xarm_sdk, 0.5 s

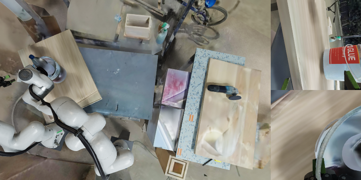R 406 385 242, 2 35 -94, 98 19 9, 6. L 361 720 147, 73 -62 -30, 19 -24 95, 87. Camera 368 -353 1287, 13 3 -99, 25 -97 0
right.set_servo_cartesian([405.6, 385.1, 242.3, 174.3, -19.5, 102.7])
right.set_gripper_position(54)
left.set_servo_cartesian([360.6, 719.8, 147.2, 107.7, -3.2, 48.7])
left.set_gripper_position(846)

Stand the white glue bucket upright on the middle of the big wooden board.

right.set_servo_cartesian([407.3, 389.0, 232.2, 173.5, -20.0, 102.9])
right.set_gripper_position(1)
left.set_servo_cartesian([360.6, 719.6, 147.1, 107.7, -3.2, 48.7])
left.set_gripper_position(850)
